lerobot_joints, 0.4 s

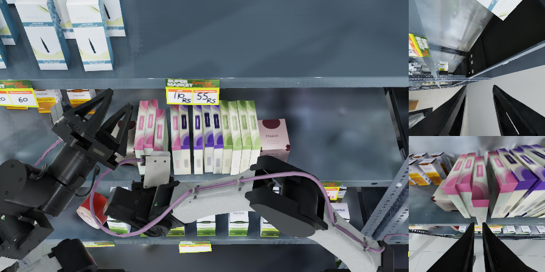R joints 78 133 96 -28 57 66, 240 152 89, 87 5 -49, 2 -100 -6, 13. L joints -53 18 40 3 -13 -104, 145 179 477, 71 -57 41, -9 51 86, 43. Camera -340 44 1103, 56 0 -83, 0 -100 0
{"right_j1.pos": 78.2, "right_j2.pos": 133.4, "right_j3.pos": 95.6, "right_j4.pos": -27.5, "right_j5.pos": 57.2, "right_j6.pos": 65.6, "right_grip.pos": 14, "left_j1.pos": -53.4, "left_j2.pos": 18.5, "left_j3.pos": 39.9, "left_j4.pos": 3.3, "left_j5.pos": -13.3, "left_j6.pos": -104.0, "left_grip.pos": 47}

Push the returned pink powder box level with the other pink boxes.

{"right_j1.pos": 74.6, "right_j2.pos": 135.1, "right_j3.pos": 93.6, "right_j4.pos": -22.1, "right_j5.pos": 56.1, "right_j6.pos": 60.8, "right_grip.pos": 2, "left_j1.pos": -53.4, "left_j2.pos": 18.5, "left_j3.pos": 39.9, "left_j4.pos": 3.3, "left_j5.pos": -13.3, "left_j6.pos": -104.0, "left_grip.pos": 47}
